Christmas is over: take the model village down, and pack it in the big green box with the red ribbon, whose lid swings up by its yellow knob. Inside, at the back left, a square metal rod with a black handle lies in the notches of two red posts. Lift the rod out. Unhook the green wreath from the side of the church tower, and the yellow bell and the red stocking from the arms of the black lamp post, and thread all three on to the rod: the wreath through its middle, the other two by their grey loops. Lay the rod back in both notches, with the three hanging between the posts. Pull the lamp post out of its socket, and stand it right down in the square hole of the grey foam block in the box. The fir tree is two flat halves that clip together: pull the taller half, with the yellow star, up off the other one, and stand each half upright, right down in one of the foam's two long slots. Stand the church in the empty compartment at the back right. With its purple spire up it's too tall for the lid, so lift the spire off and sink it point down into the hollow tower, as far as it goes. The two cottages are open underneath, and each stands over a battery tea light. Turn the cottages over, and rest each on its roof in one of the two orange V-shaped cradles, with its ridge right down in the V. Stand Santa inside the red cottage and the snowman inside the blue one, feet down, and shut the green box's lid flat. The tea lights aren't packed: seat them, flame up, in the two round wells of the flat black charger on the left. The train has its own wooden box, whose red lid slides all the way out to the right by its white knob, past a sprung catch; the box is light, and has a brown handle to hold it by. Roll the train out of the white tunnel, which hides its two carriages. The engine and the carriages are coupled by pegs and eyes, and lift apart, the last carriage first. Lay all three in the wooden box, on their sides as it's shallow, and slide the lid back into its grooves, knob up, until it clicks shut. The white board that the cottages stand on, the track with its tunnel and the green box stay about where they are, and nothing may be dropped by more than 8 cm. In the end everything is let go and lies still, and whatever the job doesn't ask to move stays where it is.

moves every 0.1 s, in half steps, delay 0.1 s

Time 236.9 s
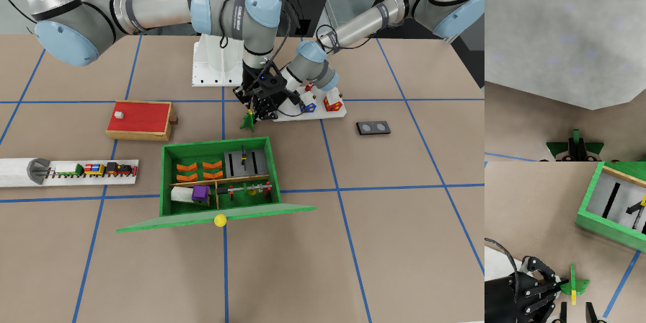C565 R516645369500600499413500451026 L519674373444577469549500413006

R501502504
R501502504
hold
hold
hold
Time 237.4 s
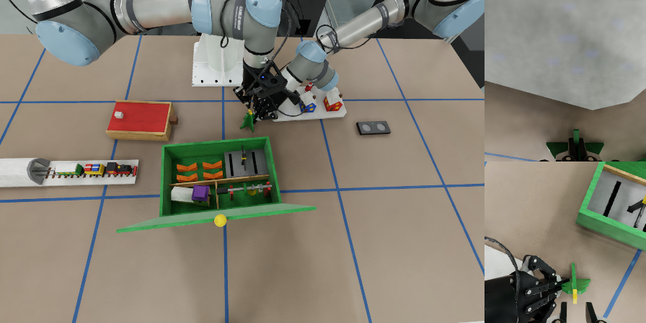C565 R516646370500600499413500451026 L519674373444577469549500413006

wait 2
R498510500
R498518500
R498526500500498500500
R498532500
R496528499
R498528500
R498526500
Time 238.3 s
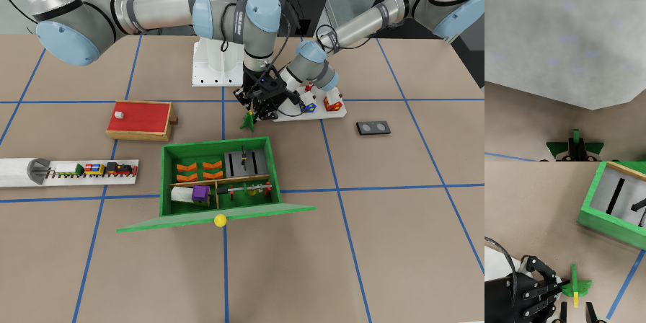C565 R516649370500600499413500451026 L519674373444577469549500413006

R498526500
R498524500
R496524499
R496522499
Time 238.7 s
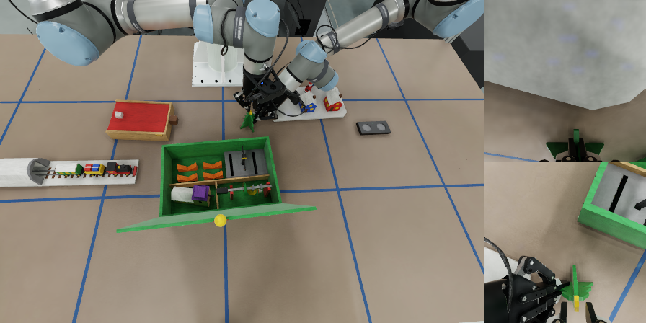C565 R516652370500600499413500450026 L519674373444577469549500413006

R496520499
R498518500
R498516500
R498516500
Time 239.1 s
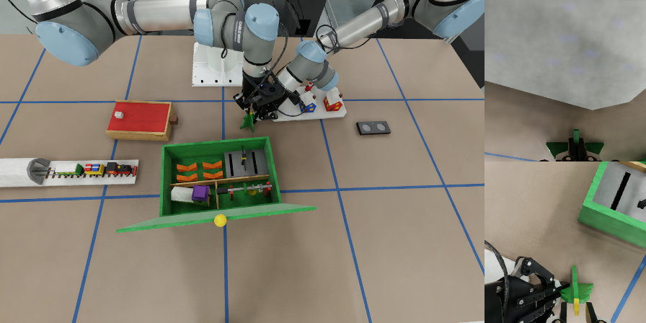C565 R516654370500600499413500450026 L519674373444577469549500413006

R498514500
R498514500
R496512499
R496512499
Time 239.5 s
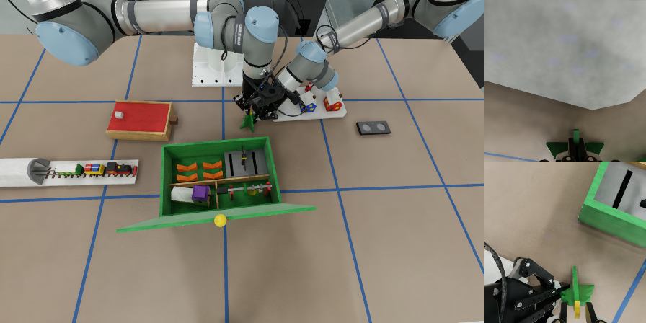C565 R516655370500600499413500450026 L519674373444577469549500413006

R496512499
R498512500
R498512500
R498512502
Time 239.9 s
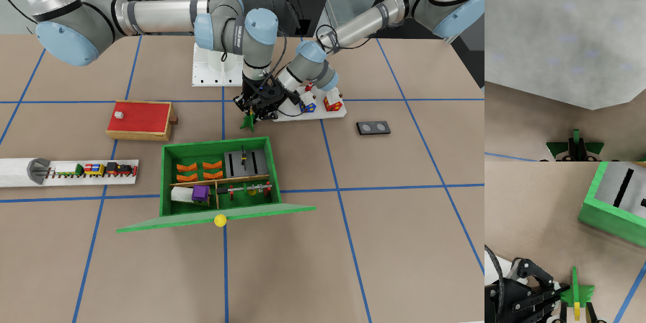C565 R516656370500600499413500450026 L519674373444577469549500413006

R498512502
R498510500
R498510500
R496510499
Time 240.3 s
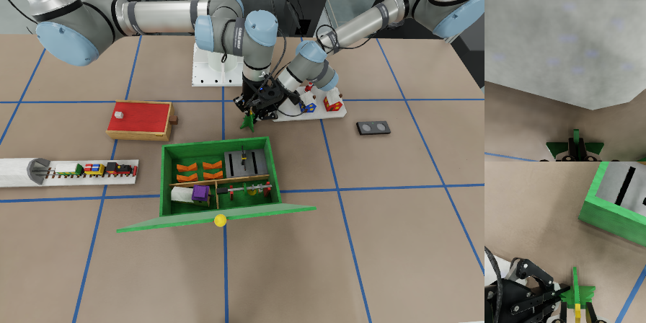C565 R516657370500600499413500450026 L519674373444577469549500413006

R496508499
R496506499
R498504500500500500474
R498504500500500500474
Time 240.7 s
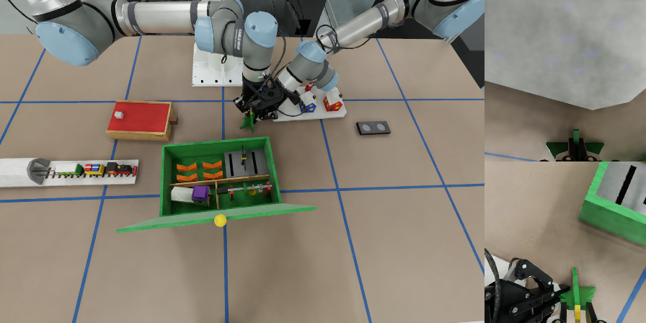C565 R516658370500600499413500450026 L519674373444577469549500413006

R498502500500500500474
hold
R498502500500500500487
R498500500500500500493
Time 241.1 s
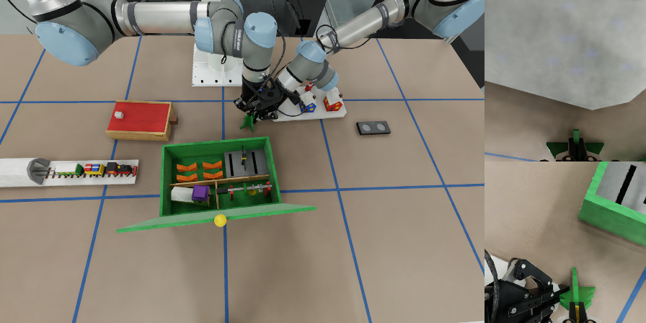C565 R516658370500600499413500450007 L519674373444577469549500413006

R498500500500500502493
R498500500500500502493
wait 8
R500484500
R500468500
R500452500
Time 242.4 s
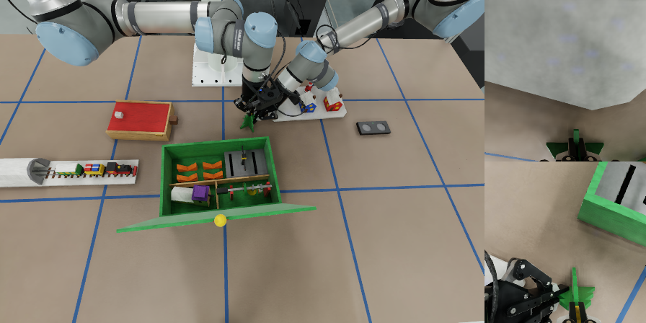C565 R515658370499600499413499450007 L519674373444577469549500413006

R502438500
R504408499 L504504499
R504386499 L504502499
R504356499 L502502498
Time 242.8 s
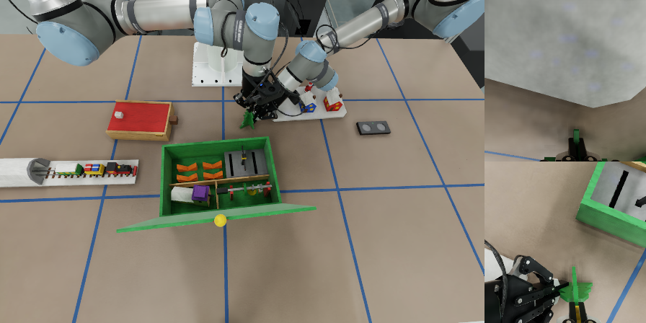C565 R515650370499600499413499450007 L519674374444577469549500413006

R504332499
R500316490
R500354490
R497350483500502498493
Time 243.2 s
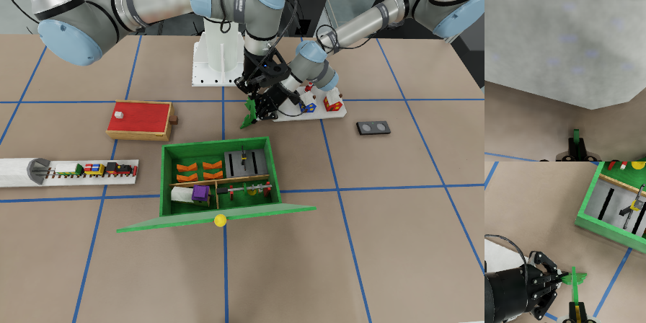C565 R515631370499600499413499450007 L519674373444577469549500413006

R494386477500504498493
R492412468500506498493
R489436461500508498493
R487454459500510498493
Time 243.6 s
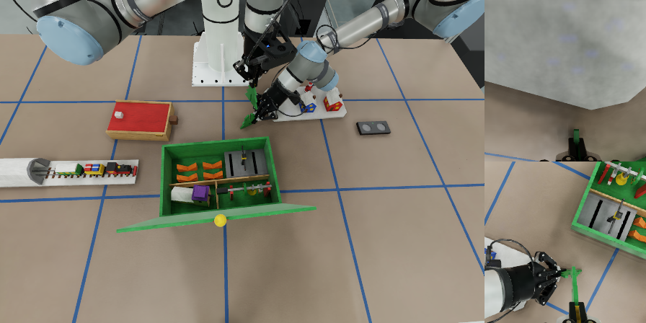C565 R514619367499600500412499452007 L519674373444577469549500413006

R488464457500510500493
R488468455500510500493
R488470455500510500493
R489474459500508500493
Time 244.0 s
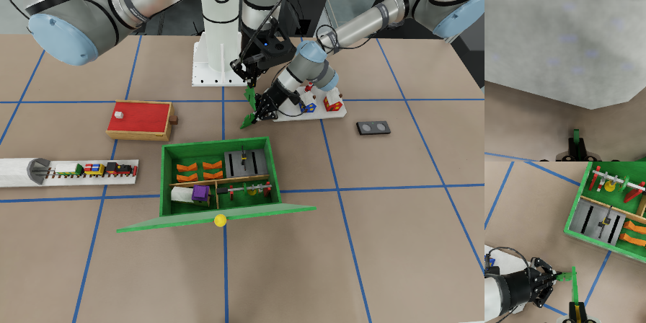C565 R513616362499600500411499455007 L519674373444577469549500413006

R488480457500508500493
R488486457500510500493
R486490455500510500493
R486492453500510500493
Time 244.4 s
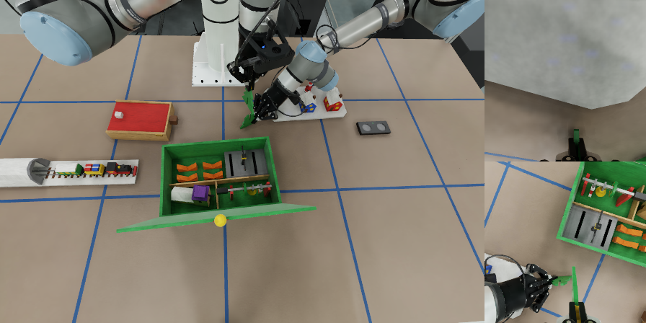C565 R511614358499600500409499459007 L519674373444577469549500413006

R487494451500510498493
R485494450500510498493
R485496450500510498493
R483498450500510500493
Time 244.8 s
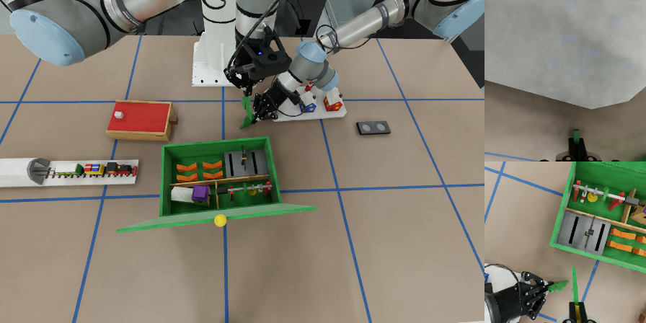C565 R509613352500600500407500462007 L519674373444577469549500413006

R483498450498512500493
R483498450498512500493
R483496450500512500493
R483496450500510500493
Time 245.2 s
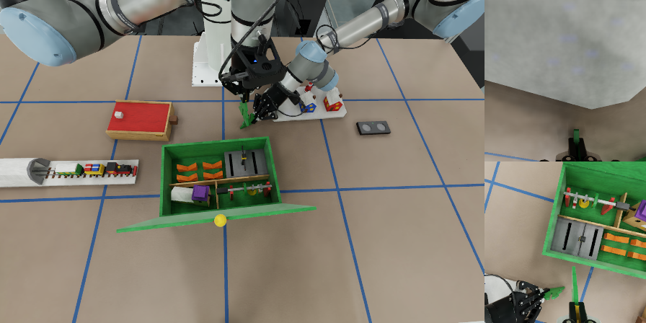C565 R508614346500600500406500467007 L519674373444577469549500413006

R485496450500510500493
R485496450500510500493
R485498450500510500493
R484498452500510500493
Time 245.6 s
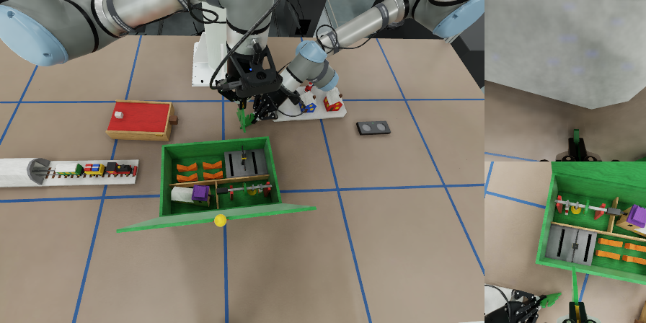C565 R506613341499600500404499470007 L519674373444577469549500413006

R482500452500510500493
R482502452500512500493
R483504450500512500493
R483504450500512500493
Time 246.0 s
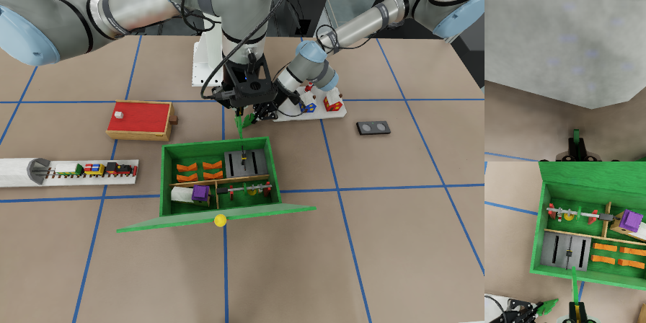C565 R504614335499600500403499475007 L519674373444577469549500413006

R483504450500510500493
R483506450500510500493
R485506450500510500493
R484506452500510500493
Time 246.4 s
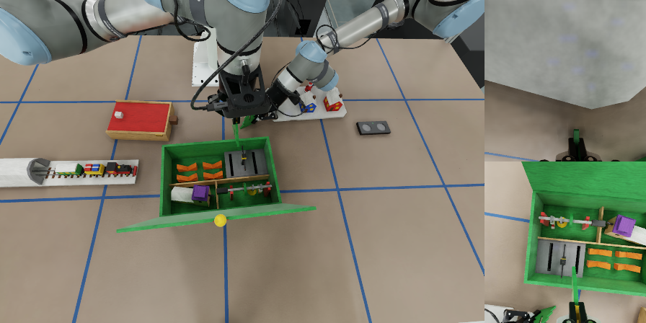C565 R502615330499600500402499479007 L519674373444577469549500413006

R487514459498510500493
R488522465498508500493
R489530470498508500493
R491536474500508500493
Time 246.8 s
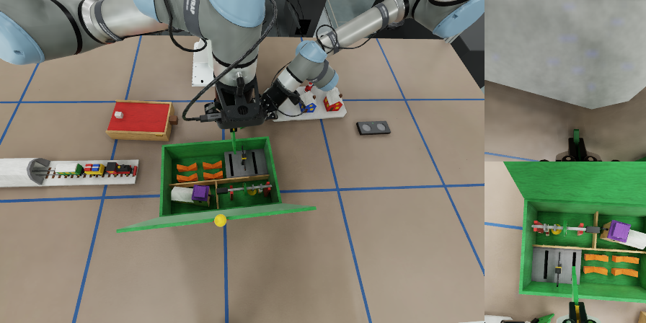C565 R500617325499600500402499482007 L519674373444577469549500413006

R491538474500508500493
R491540474500508500493
R492540476500506500493
R492536478
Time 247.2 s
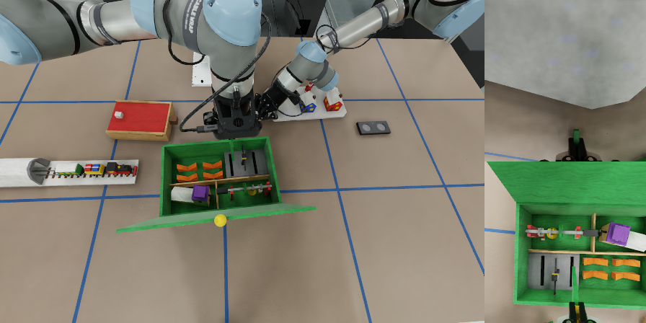C565 R499622323499600500401499485007 L519674373444577469549500413006

R495538485
R498540491
R499542496
R502544502
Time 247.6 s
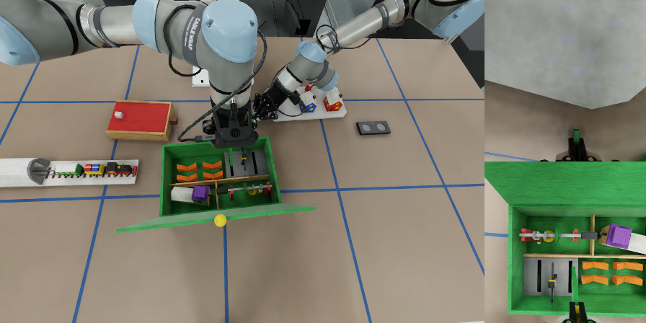C565 R499627321499600500401499487007 L519674373444577469549500413006

R503546505500502500493
R503544507
R503542507
R503538505
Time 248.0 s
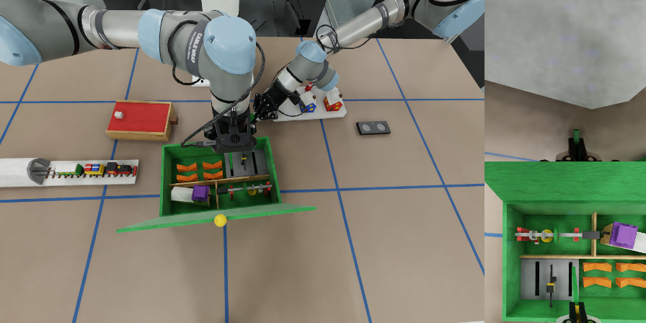C565 R499632321499600500401499487007 L519674373444577469549500413006

R501534504
R501526504
R501524504
R501522504
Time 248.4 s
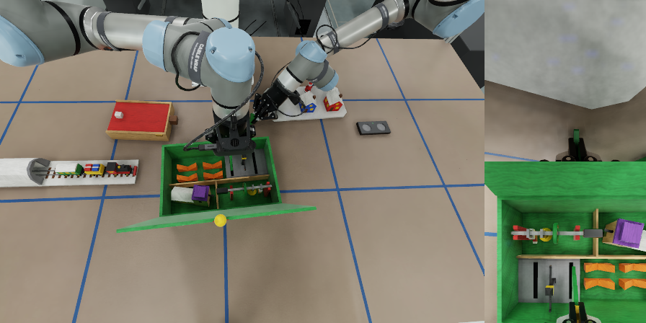C565 R499636322499600500401499487007 L519674373444577469549500413006

R503522505
R503520505
R504518503
R502516502
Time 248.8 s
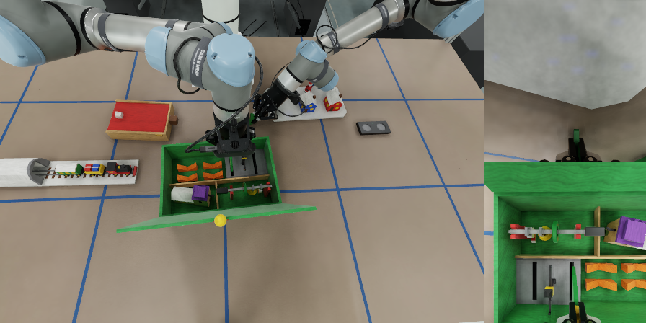C565 R499639322499600500401499487007 L519674373444577469549500413006

R502514502
R502514502
R502512502
R502512502
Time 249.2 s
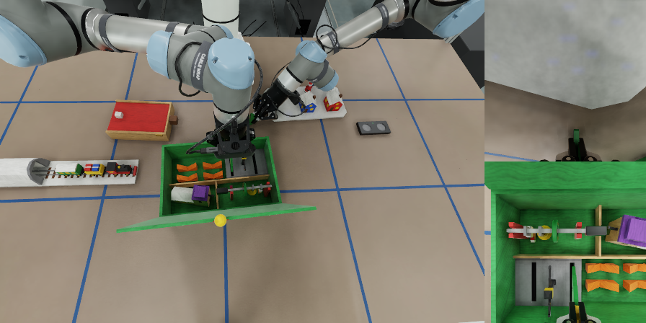C565 R499641323499600500401499487007 L519674373444577469549500413006

R502510502
R502508502
R502508502
R502508502
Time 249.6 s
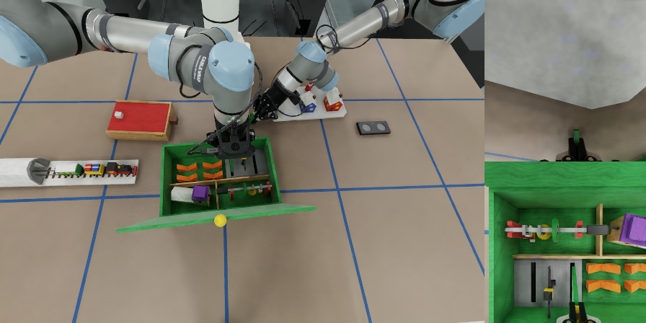C565 R499642323499600500401499487007 L519674373444577469549500413006

R502508502
R502508502
R502508502
R502508502
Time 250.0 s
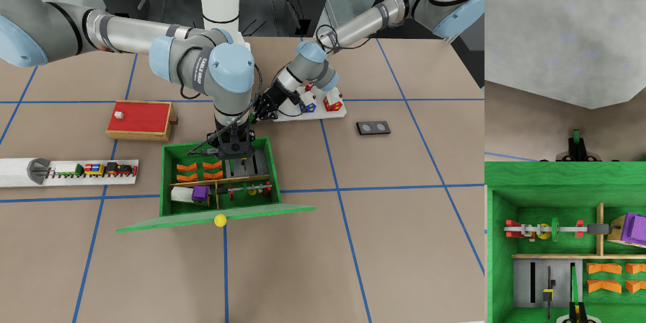C565 R499643323499600500401499487007 L519674373444577469549500413006

R502506502
R502506502
R502506500
R502504500
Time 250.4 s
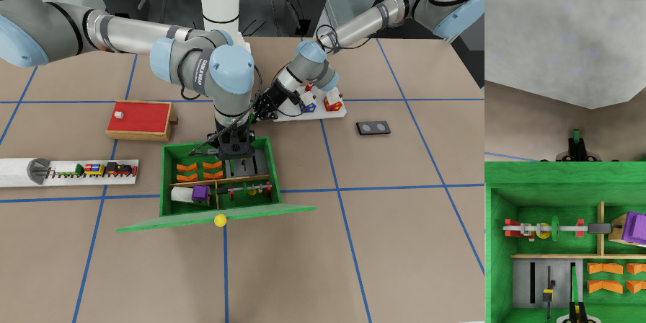C565 R499644323499600500401499487007 L519674373444577469549500413006

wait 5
R500504500
R500508502
R500512502
R500516502
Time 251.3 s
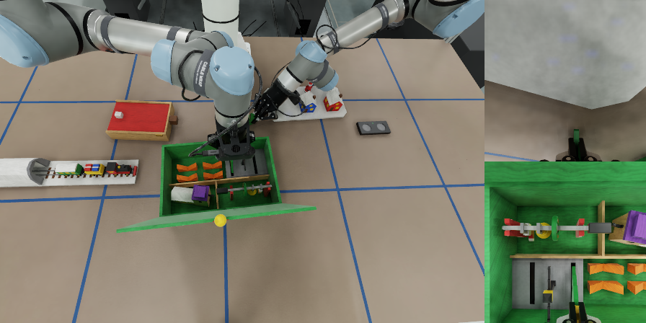C565 R500645323499600500401499487007 L519674373444577469549500413006

R498516502
R498516502
R498516502
R498512500
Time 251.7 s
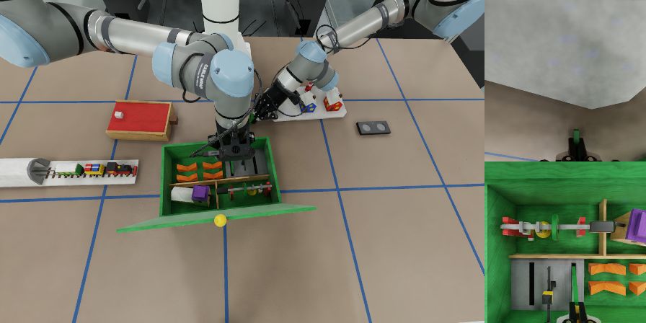C565 R500647324499600500401499487007 L519674373444577469549500413006

R498510500
R498510500
R498510500
R498510500
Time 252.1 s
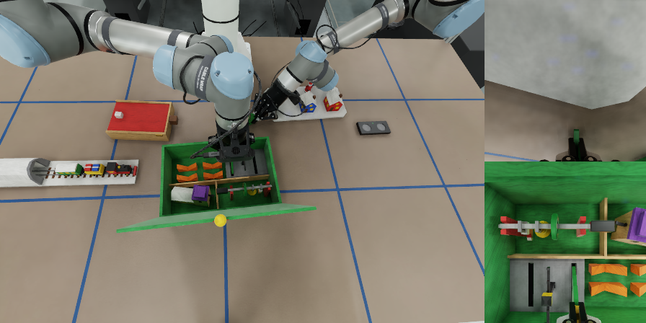C565 R500648323499600500401499487007 L519674373444577469549500413006

R498510500
R498510500
R498510500
R498510500
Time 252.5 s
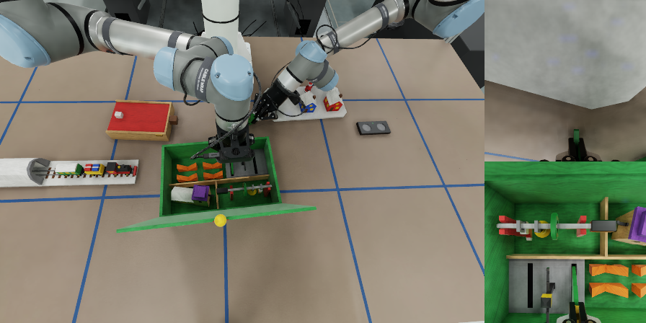C565 R500649323499600500401499487007 L519674373444577469549500413006

R498508500
R498508500
R498508502
R498506502
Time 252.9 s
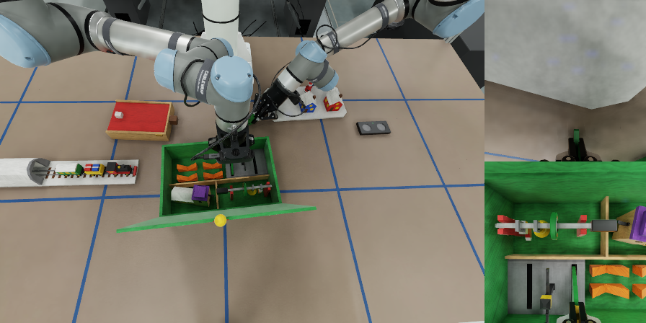C565 R500650323499600500401499487007 L519674373444577469549500413006

R498506500
R498508500
R498506500
R498506500
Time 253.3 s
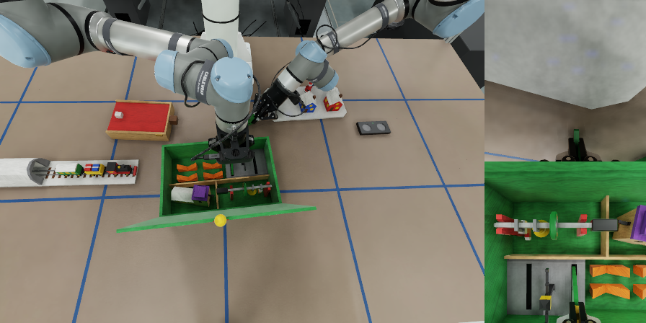C565 R500651324499600500401499487007 L519674373444577469549500413006

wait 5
R500504500
R500506500
R500508500
R500510500
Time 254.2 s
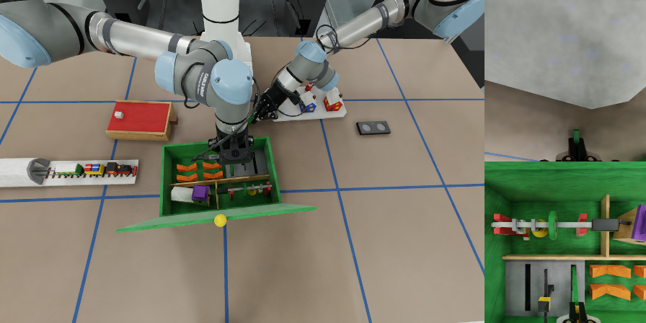C565 R499652323499600500401499487007 L519674373444577469549500413006

R502510500
R502510500
R502510500
R500508500
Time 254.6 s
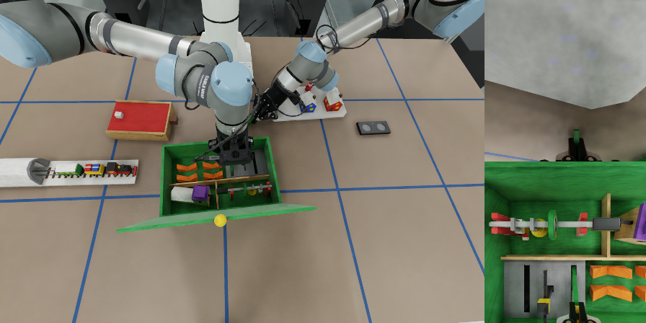C565 R499653324499600500401499487007 L519674373444577469549500413006

R500508500
R500506500
R500508500
R500508500
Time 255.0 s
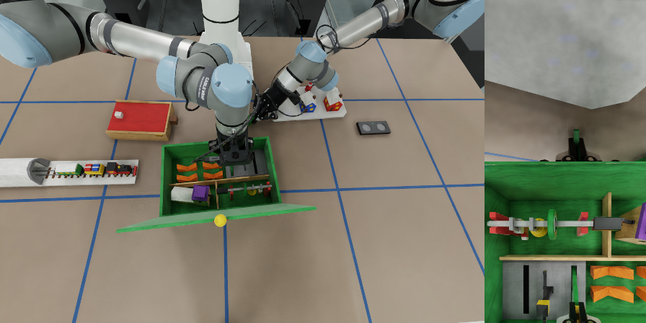C565 R499654324499600500401499487007 L519674373444577469549500413006

R500508500
R500508500
R500508500
R500508500
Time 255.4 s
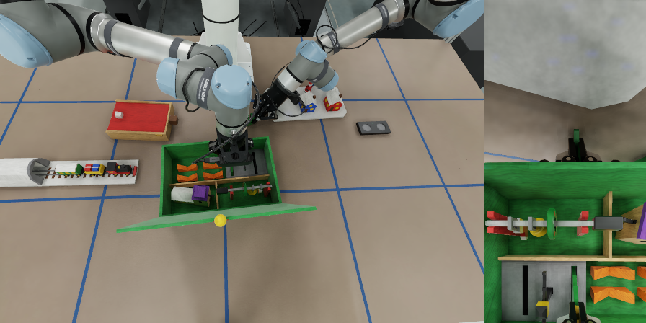C565 R499655324499600500401499487007 L519674373444577469549500413006

R502506500
R502504500
hold
hold
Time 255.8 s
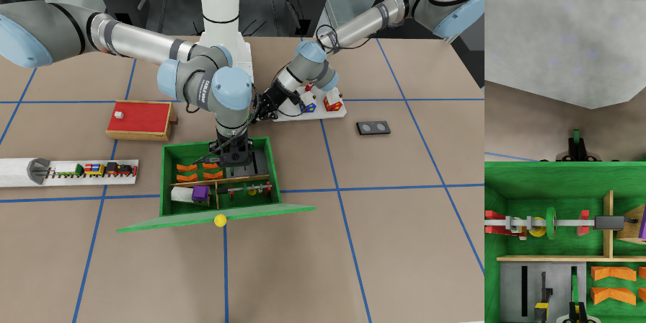C565 R499656324499600500401499487007 L519674373444577469549500413006

hold
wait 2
R502498498500500500514 L500500500500500500520
R502498498500500500509 L500500500500500500520
R500498498500500500509 L500500500500500500520
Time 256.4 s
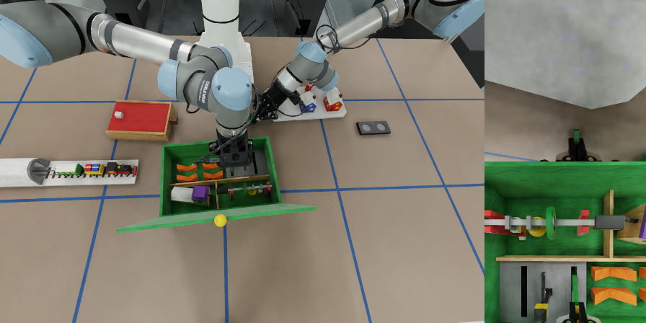C565 R500656324499600500401499487007 L519674373444577469549500413006

R500498500500500500509 L500500500500500500520
L500500500500500500514
hold
hold
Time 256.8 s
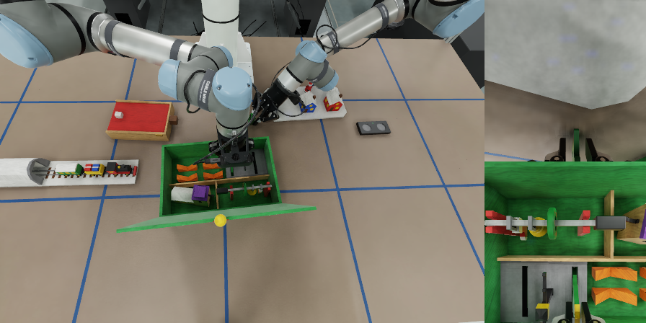C565 R500655324499600500401499487015 L519674373444577469549500413026

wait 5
R498472498 L517476509
R498442498 L531454518
R468412496496490499500 L542410524
R440388495492480497500 L548376527
R432404496491476494500 L537386521502500498500
R430428495491476494500 L524406513503500494500
